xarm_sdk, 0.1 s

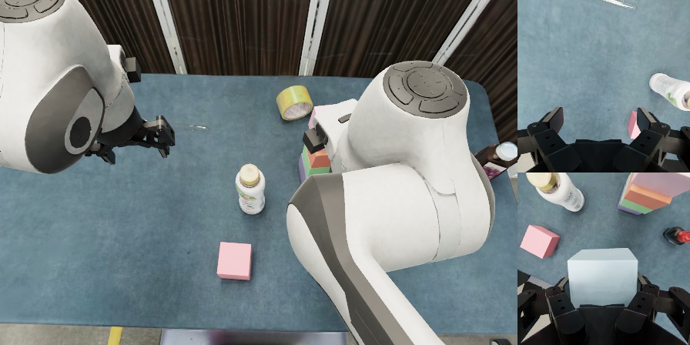R 395 -155 295, 1 2 -100, 47 -88 -1, 66. L 468 193 305, 0 0 -100, 16 -99 0, 85. Camera 206 -26 869, 38 1 -92, 2 -100 0
right.set_servo_cartesian([394.6, -155.4, 295.3, -179.5, -1.3, 28.0])
right.set_gripper_position(656)
left.set_servo_cartesian([468.5, 193.2, 305.4, -179.8, 0.2, 9.4])
left.set_gripper_position(846)

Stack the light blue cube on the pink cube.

right.set_servo_cartesian([461.1, -160.7, 355.3, -180.1, 0.0, 15.6])
right.set_gripper_position(255)
left.set_servo_cartesian([467.6, 193.0, 305.8, -179.7, 0.3, 9.3])
